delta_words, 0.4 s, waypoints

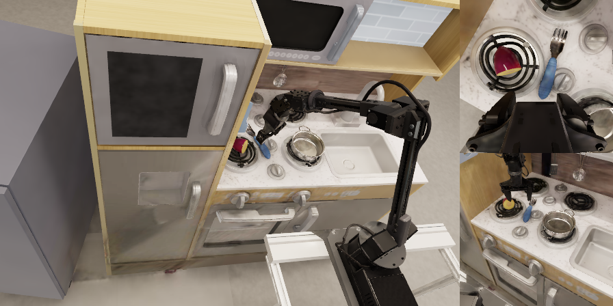R 260 678 604, -8 99 13, 72 -3 70, 50. Camera 767, 18 78 60, 97 -22 0

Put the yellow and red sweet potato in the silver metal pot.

R left 55 down 11 near 7 tipnear 6 ccw 15 tipright 5 open 1
